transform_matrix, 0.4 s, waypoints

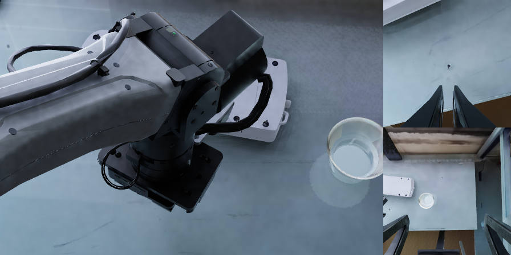R 283 -275 308, 48 0 -88, 0 -100 0, 98. L 233 31 43, -3 4 -100, -43 -90 -2, 16. Camera 1 -1 719, 41 0 -91, 7 -100 3
right matrix: 0.877 0.000 0.480 0.283 -0.001 -1.000 0.002 -0.275 0.480 -0.002 -0.877 0.308; gripper: 0.098
left matrix: 0.903 -0.428 -0.034 0.233 -0.426 -0.904 0.036 0.031 -0.046 -0.018 -0.999 0.043; gripper: 0.016

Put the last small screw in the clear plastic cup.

right matrix: 0.877 0.000 0.480 0.283 -0.001 -1.000 0.002 -0.275 0.480 -0.003 -0.877 0.308
left matrix: 0.823 -0.567 -0.012 0.238 -0.567 -0.823 0.009 0.031 -0.015 -0.001 -1.000 0.037; gripper: 0.017
